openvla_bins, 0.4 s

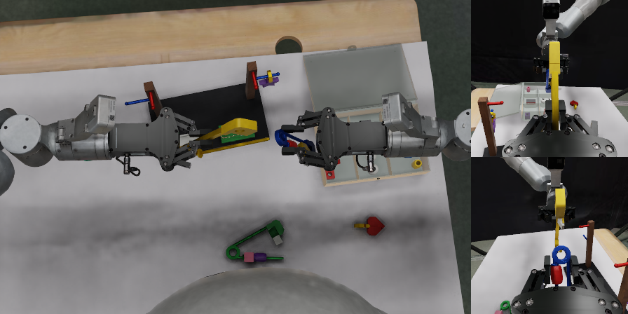R 82 -25 979, -100 2 1, -2 -97 26, 26. L -45 -27 970, 100 -2 0, 2 97 -26, 8. Camera 1190, 0 -19 -98

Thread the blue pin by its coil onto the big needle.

128 129 129 128 129 128 0 128 128 128 128 128 128 0
